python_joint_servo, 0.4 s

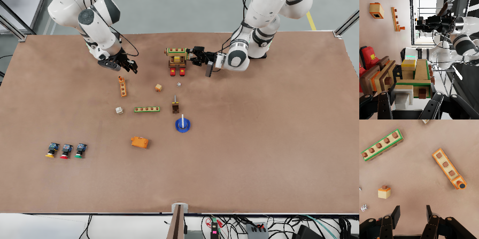R joints 55 -24 -13 -171 11 157 56, 243 -269 139, 1 22 -98, -40 -90 -20, 53. L joints -35 24 -11 -156 -119 96 91, 133 53 141, -25 -97 -1, 1 -1 100, 64. Camera 826 28 928, -33 -2 -94, 0 100 -2
right.servo_j([0.952, -0.415, -0.228, -2.986, 0.193, 2.736, 0.985])
right.gripper.move(0.053)
left.servo_j([-0.604, 0.413, -0.195, -2.717, -2.079, 1.671, 1.589])
left.gripper.move(0.064)

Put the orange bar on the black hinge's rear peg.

right.servo_j([0.892, -0.316, -0.336, -2.966, 0.080, 2.742, 0.658])
left.gripper.move(0.023)
